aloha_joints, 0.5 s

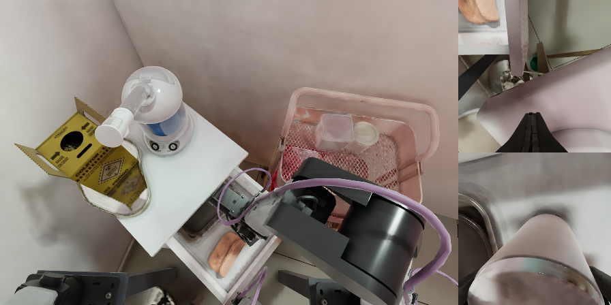R joints 56 124 45 -2 3 105, 182 -58 97, 12 10 -99, -75 -64 -16, 76. L joints -101 111 69 -48 0 -61, -66 -16 233, -1 1 -100, -65 -76 0, 0. Camera 83 -38 812, 40 3 -92, 3 -100 -2
[-1.766, 1.930, 1.196, -0.845, 0.005, -1.061, 0.00, 0.976, 2.172, 0.790, -0.039, 0.052, 1.838, 0.85]

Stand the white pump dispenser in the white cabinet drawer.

[-1.766, 1.930, 1.196, -0.842, 0.005, -1.061, 0.00, 0.988, 2.161, 0.796, -0.053, 0.068, 1.849, 1.00]
